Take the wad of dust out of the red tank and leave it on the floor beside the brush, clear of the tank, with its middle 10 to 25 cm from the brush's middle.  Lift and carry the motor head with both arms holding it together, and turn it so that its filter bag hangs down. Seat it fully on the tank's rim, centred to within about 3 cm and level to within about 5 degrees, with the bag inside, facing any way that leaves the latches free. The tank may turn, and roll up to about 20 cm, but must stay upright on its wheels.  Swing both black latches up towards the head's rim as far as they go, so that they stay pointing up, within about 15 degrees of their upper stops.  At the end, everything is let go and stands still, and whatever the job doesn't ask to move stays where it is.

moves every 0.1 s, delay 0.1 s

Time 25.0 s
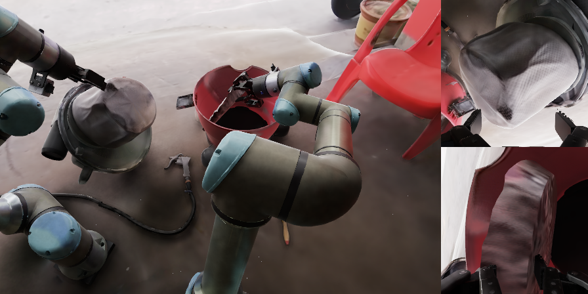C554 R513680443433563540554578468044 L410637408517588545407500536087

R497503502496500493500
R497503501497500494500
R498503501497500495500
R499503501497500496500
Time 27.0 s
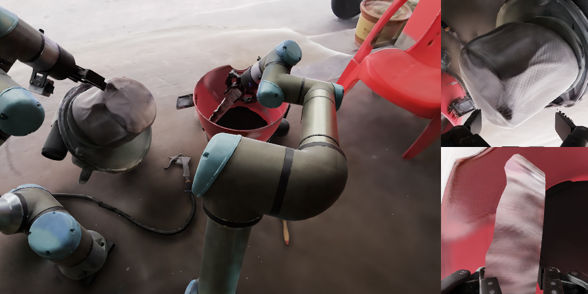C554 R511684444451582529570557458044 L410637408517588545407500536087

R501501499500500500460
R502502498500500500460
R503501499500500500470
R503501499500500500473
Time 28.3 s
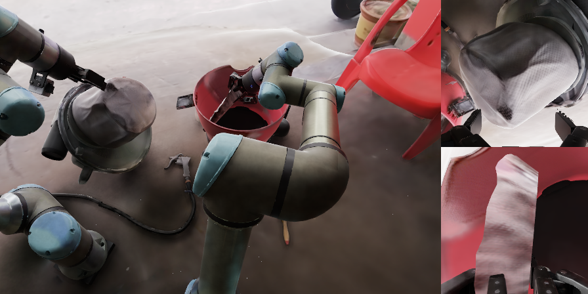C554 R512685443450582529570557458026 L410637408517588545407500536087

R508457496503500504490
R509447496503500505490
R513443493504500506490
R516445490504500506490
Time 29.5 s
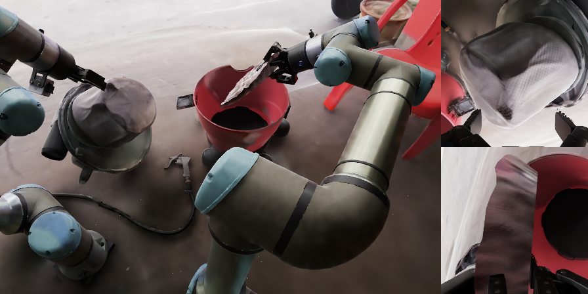C554 R535640426435565538556576466026 L410637408517588545407500536087

R536465472505500506490
R536465472504500506490
R536465472504500506490
R537466472504500506490
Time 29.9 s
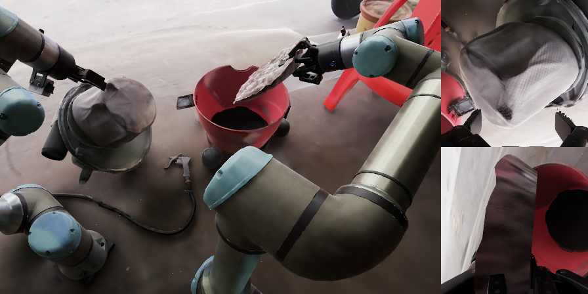C554 R547630417430559541551581470026 L410637408517588545407500536087

R537466472504501506490
R537466472504501506490
R536467472504500506490
R537467473504500506490
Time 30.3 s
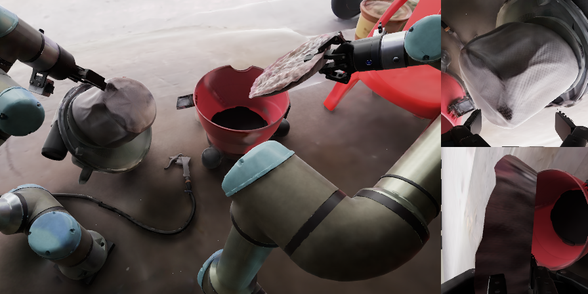C554 R560618406426551543544586473026 L410637408517588545407500536087

R532472477503500505490
R527477480503500504490
R514488489
R507495496
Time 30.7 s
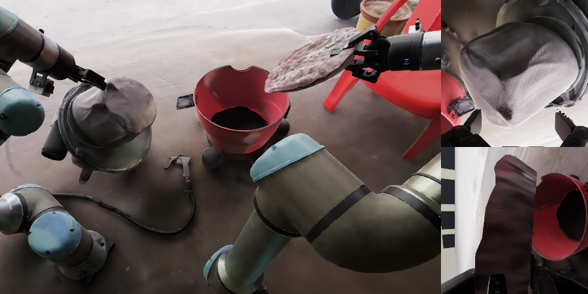C554 R573606397422544545538590478026 L410637408517588545407500536087

hold
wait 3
R507508499
R528533494499501499490
R555570485
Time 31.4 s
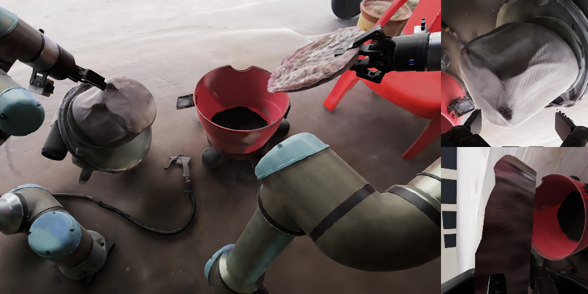C554 R575608396422544546538590478026 L410637408517588545407500536087

R576605472498501499490
R583629457
R553588467
R546595456
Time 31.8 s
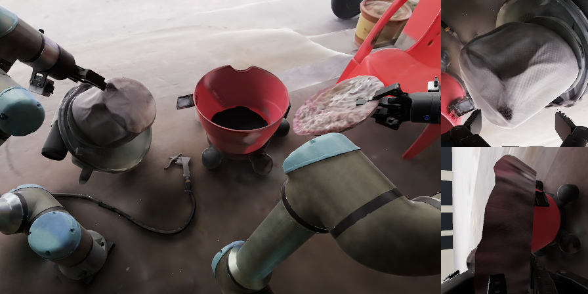C554 R600644386423545545538589476026 L410637408517588545407500536087

R540611442
R534597448
R519589446
R509591441501500501490
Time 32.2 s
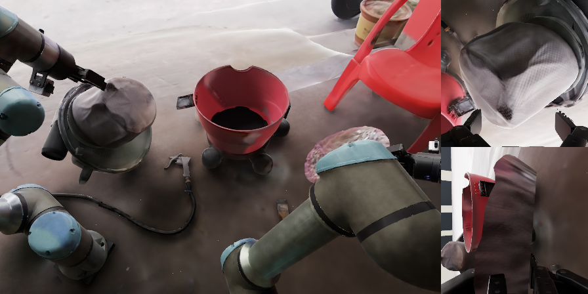C554 R613679368423545545538589476026 L410637408517588545407500536087

R503610425502500502490
R493581442502499503490
R492549463
R495522484
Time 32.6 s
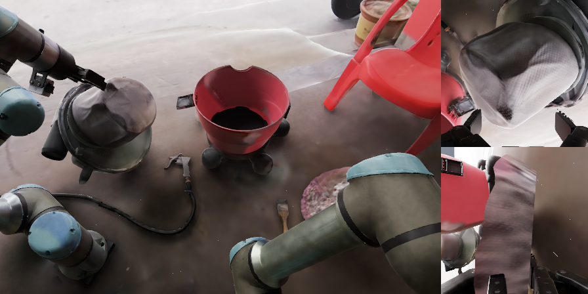C554 R614711346422543546536590478026 L410637408517588545407500536087

R499505496
hold
hold
hold
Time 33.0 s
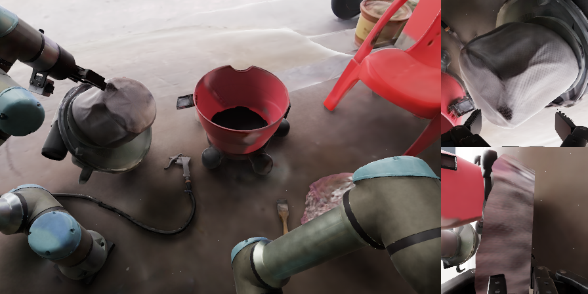C554 R613714344422542546536591478026 L410637408517588545407500536087

R497502501500500499540 L495497498498497499500
R494503503500500498540 L491493496497494499500
R493503504500500498540 L490492496497493499500
R498506502498500497533 L490493496497493499500
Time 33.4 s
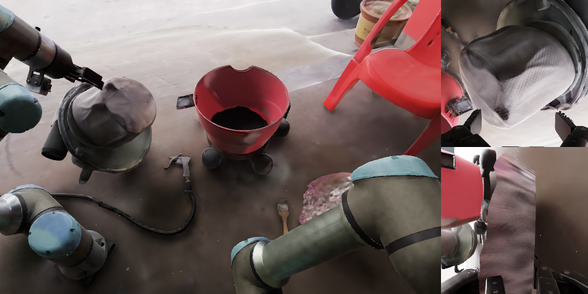C554 R612715344422543546537590478038 L408636407516589543405501531087

R502511499497500496520 L489492496496493499500
R504515497496500494508 L487491495495492498500
R504515497497500494500 L488491496496492499500
R504515497497500494500 L487491496496491499500
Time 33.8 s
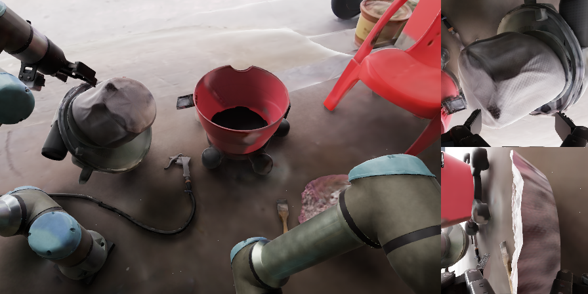C554 R612719344424548544541588476066 L405634406513590540403504524087

R503515498497500494500 L488490495496491499500
R503515498496500494500 L487490495495491498500
R503515498496500494500 L488491495496492498500
R503510498497500496500 L492494497497495499500
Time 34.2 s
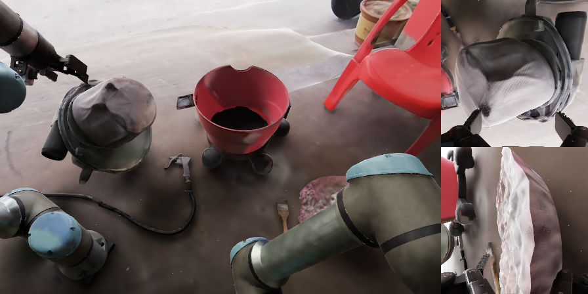C554 R614725343429556542548583471066 L400630404510593536401507511087

R502508498498500497500 L492494497497495499500
R503507498498500496500 L490493496496494499500
R503510498497500495500 L487491495496491498500
R503510498497500495500 L487491495496491499500
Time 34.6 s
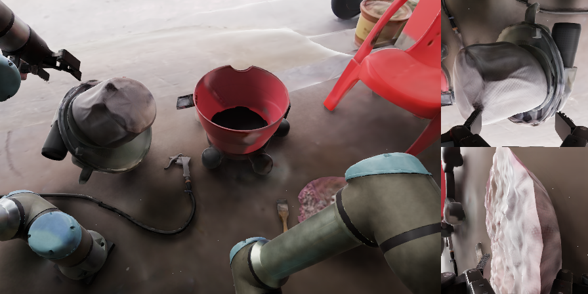C554 R615728343431560540552580469066 L397628403509594533400508505087

R506506496498500497500 L487491495496491499500
R509502494 L487490495496492499500
R512499493 L488491495496492498500
R512500493 L488491496496492498500
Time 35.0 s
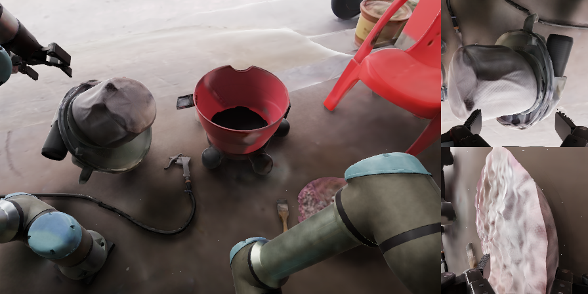C554 R617731341434564539555576467066 L392625401507595530401510493087

R512496493 L489492496496492498500
R511492493 L489492496496493499500
R511489493 L490493496496493499500
R511489493 L491493496496494499500
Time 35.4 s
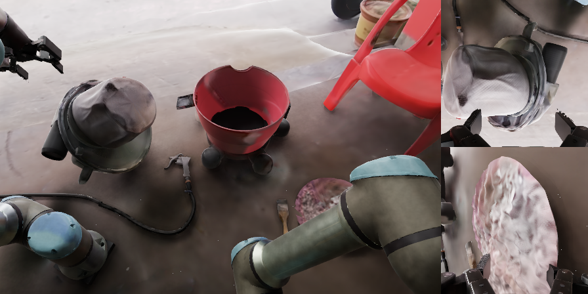C554 R621729339434564539555577467066 L387621399506597525402511482087

R512488493 L491493496497494499500
R508491495 L493494497498496499500
R504489498 L493495498498495499500
R501486499 L494495498498495499500
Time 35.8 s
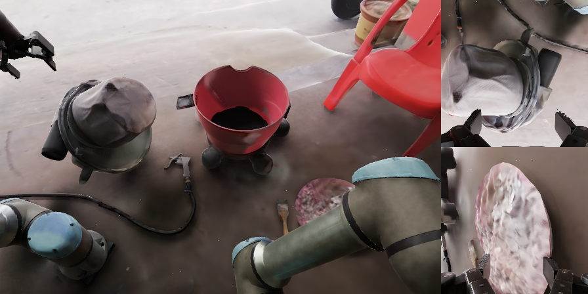C554 R625726337434564539555577467066 L384619398506597522404511475087

R501482500 L492494497497494499500
R501482500 L492494497497495499500
R501483500 L492494497497495499500
R501483500 L492494497497495499500
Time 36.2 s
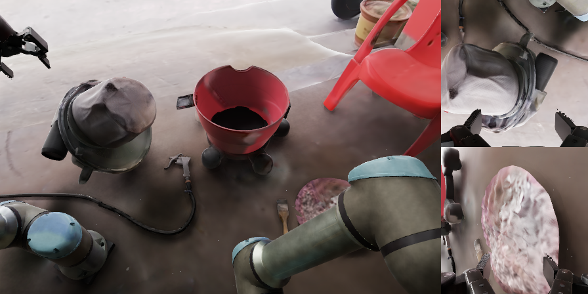C554 R625720337434564539555577467066 L381617397506598519406512469087

R500487500 L494495497498496499500
R499487500 L494496498498496499500
R497486501 L495496498498496500500
R497483502 L493495498498495500500
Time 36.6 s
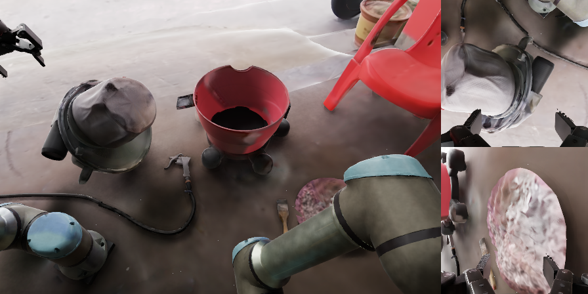C554 R625715337434564539555577467066 L379616396506599516408512463087

R496482503 L494495497498495499500
R497483503 L493495497498495499500
R496483503 L494495497498496499500
R497483503 L493495498498496499500
